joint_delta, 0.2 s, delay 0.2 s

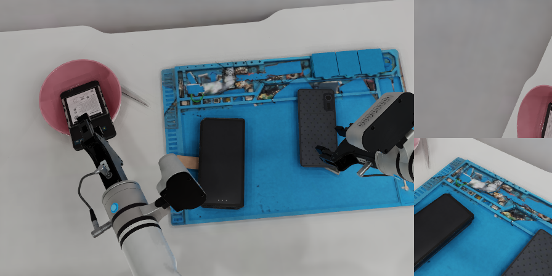R joints 43 61 13 93 38 -11 -133, 391 -223 108, 45 32 -83, 61 -79 3, 42. L joints -25 -128 -34 -77 50 86 158, 442 170 168, 87 34 -35, -26 -28 -92, 32. Camera 162 19 939, 30 -4 -95, -12 -99 0

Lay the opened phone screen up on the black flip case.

R500500500500500500500501 L472516555521428517506500
